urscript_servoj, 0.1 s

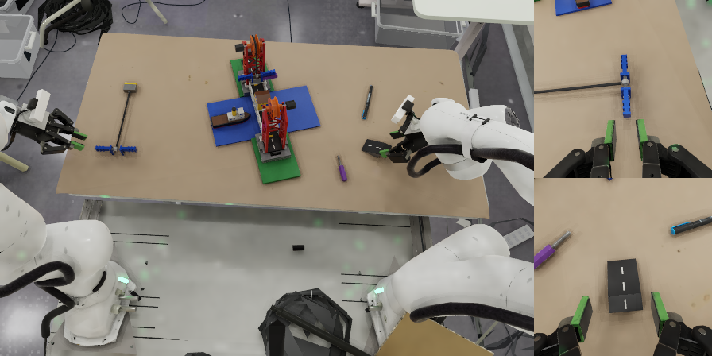R joints 31 -32 -41 -168 31 154 -91, 389 -368 58, 29 50 -81, 86 -50 0, 62. L joints 13 -2 25 -142 -39 103 147, 355 487 58, 2 -76 -65, -100 -3 0, 23. Camera -224 -27 1051, 44 0 -90, 4 -100 2
servoj([0.5422, -0.5559, -0.7118, -2.9270, 0.5486, 2.6957, -1.5797]) # right
rq_move(62) # right
servoj([0.2237, -0.0413, 0.4289, -2.4852, -0.6801, 1.7986, 2.5716]) # left
rq_move(184) # left

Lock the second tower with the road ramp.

servoj([0.3881, -0.4801, -0.4548, -2.8695, 0.4058, 2.6202, -1.3472]) # right
rq_move(63) # right
rq_move(185) # left
